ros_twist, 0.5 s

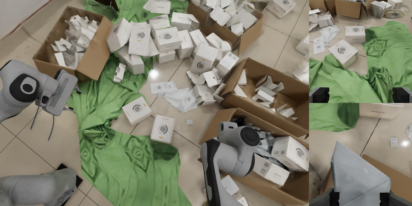R 641 -222 240, 0 0 -100, 89 46 0, 43. L 403 484 340, 17 -55 -82, -95 -30 1, 78. Camera 386 12 1092, 28 18 -94, 56 -83 1

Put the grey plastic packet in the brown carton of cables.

right_twist: {linear: {x: 0.093, y: -0.081, z: -0.001}, angular: {x: 0.01, y: 0.00, z: -0.30}}
right_gripper: {position: 0.041}
left_twist: {linear: {x: 0.000, y: 0.000, z: 0.000}, angular: {x: 0.00, y: 0.00, z: 0.00}}
left_gripper: {position: 0.078}
